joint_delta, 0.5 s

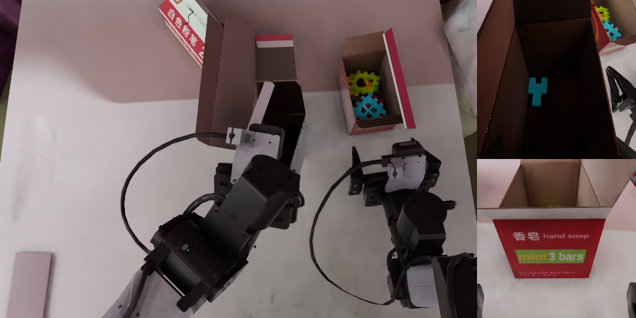R joints 6 109 19 71 -3 -1, 391 -180 55, 93 15 -33, 16 -99 0, 98. L joints -41 82 67 -38 -13 -29, 313 14 201, 60 -21 -77, -17 -98 14, 65. Camera 160 -14 873, 25 10 -96, 4 -99 -10

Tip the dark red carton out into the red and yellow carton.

L499511506500488494495
